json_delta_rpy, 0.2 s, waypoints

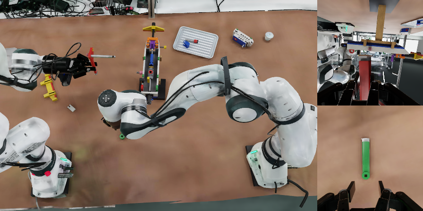R 138 179 106, 3 -1 -100, -31 -95 0, 53. L 394 291 276, -9 -100 0, 99 -9 -10, 24. Camera -271 20 1221, 43 -2 -90, -4 -100 0

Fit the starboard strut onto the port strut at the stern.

{"right": {"position": {"x": -0.9, "y": 10.2, "z": -11.4}, "rotation": {"roll": 0.6, "pitch": 1.4, "yaw": -1.0}}, "left": {"position": {"x": 0.1, "y": 0.2, "z": 0.0}, "rotation": {"roll": 0.1, "pitch": -0.1, "yaw": 0.0}, "grip": 0.00}}
